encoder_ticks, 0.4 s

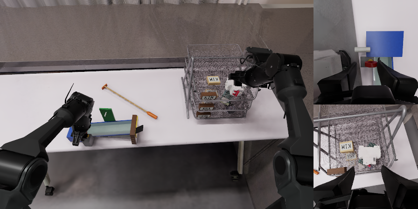R joints -10 100 -104 3 65 -2, 458 -359 262, 52 -6 -85, -12 -99 0, 59. L joints -15 108 -76 16 67 -106, 352 277 93, 0 26 -97, 100 -9 -2, 45. Camera 7 -2 773, 57 -4 -82, -4 -100 1
1937,3189,863,2080,2786,2021,59,1873,3274,1182,2225,2807,847,45

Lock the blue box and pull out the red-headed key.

1937,3189,863,2080,2786,2021,60,1873,3289,1198,2225,2744,842,46
